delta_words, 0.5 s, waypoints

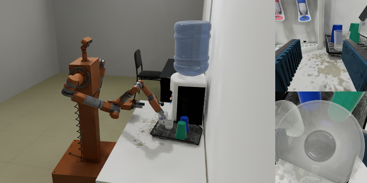R 182 764 1613, 57 82 0, 4 -3 -100, 73. L 35 804 1863, 94 -2 -33, -33 0 -94, 46. Base. Camera 922, 0 34 94, 100 0 0

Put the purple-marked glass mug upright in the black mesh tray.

R left 2 down 15 near 35 tipaway 2 ccw 3 tipleft 1 close 11 L right 0 open 1 B500500500
